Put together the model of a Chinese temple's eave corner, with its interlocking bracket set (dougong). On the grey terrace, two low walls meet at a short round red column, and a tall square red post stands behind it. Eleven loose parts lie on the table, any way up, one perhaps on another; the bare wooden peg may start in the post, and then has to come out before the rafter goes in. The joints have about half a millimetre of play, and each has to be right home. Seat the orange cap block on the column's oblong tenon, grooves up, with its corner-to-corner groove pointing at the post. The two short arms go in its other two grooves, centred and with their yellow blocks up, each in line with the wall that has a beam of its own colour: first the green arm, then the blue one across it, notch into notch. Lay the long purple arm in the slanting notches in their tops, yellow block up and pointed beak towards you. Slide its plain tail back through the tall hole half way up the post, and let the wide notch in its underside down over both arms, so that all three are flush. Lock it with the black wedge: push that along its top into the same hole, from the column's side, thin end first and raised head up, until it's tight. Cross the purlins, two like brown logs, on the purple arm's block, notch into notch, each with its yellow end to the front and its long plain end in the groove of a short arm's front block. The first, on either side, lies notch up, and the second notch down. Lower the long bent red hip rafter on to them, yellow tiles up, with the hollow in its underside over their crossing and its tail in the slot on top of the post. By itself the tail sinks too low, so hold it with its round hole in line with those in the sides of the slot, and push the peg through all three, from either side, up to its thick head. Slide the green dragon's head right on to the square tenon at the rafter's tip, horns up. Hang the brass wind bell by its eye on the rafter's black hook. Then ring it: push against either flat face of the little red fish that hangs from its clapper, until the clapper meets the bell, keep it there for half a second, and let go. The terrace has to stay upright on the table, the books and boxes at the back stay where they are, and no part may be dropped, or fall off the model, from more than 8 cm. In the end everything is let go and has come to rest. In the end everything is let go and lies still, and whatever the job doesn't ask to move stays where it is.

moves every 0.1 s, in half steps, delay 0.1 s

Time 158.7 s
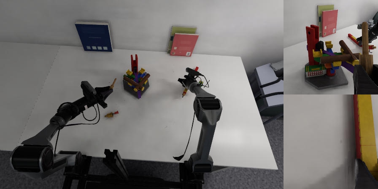C559 R589736411526583549588500453018 L471680366574517565567496426015

R501434498
R499424502
R498430504
R499442502
R499460502
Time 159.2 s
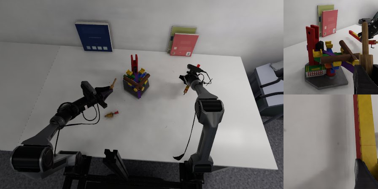C559 R589726411526584548588500452018 L471680366574517565567496426015

R499472502
R499478502
R499480502
R498478504
R498482504
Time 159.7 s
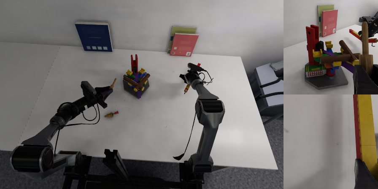C559 R589724411526584548588500452018 L471680366574517565567496426015

R499488502
R500496500
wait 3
R475486502501494498490
R450470504502488496490
R413448503505478493490
